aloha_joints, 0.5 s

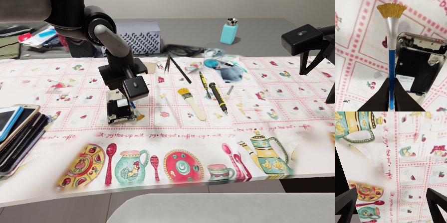R joints -135 74 -108 -115 26 26 -82, 337 -251 138, 2 -2 -100, 100 -1 2, 89. L joints -99 61 -89 -106 -1 -27 -71, 409 161 39, 0 0 -100, -47 89 0, 6. Torso joints 360. Base. Camera 65 58 340, 69 -1 -72, -1 -100 0
[-1.724, 1.065, -1.554, -1.845, -0.015, -0.480, -1.247, 0.07, -2.361, 1.295, -1.894, -2.006, 0.450, 0.456, -1.437, 0.99, 0.360, 0.000, 0.000, 0.000]

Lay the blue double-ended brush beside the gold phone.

[-1.724, 1.016, -1.539, -1.862, -0.024, -0.514, -1.247, 0.00, -2.361, 1.295, -1.894, -2.006, 0.450, 0.456, -1.437, 0.99, 0.360, 0.000, 0.000, 0.000]
